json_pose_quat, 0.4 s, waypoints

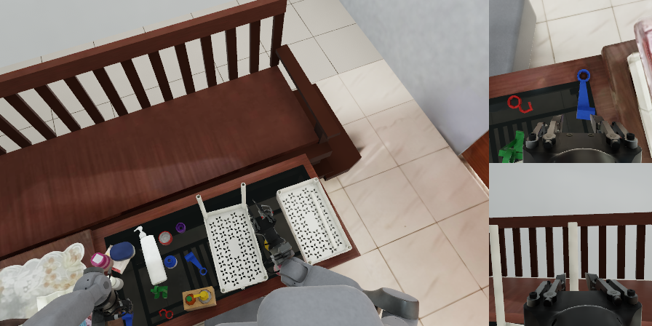R 517 27 193, 88 48 -1, 48 -88 0, 29. L 151 489 106, -18 -3 -98, -14 99 -1, 41. Camera 65 52 1461, 44 -1 -90, -3 -100 -1
{"right": {"position": [0.517, 0.027, 0.193], "rotation": [0.175, -0.688, -0.173, -0.683], "gripper": 0.029}, "left": {"position": [0.151, 0.489, 0.106], "rotation": [0.090, 0.071, -0.993, 0.010], "gripper": 0.041}}

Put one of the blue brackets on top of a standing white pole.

{"right": {"gripper": 0.030}, "left": {"position": [0.130, 0.502, 0.026], "gripper": 0.040}}
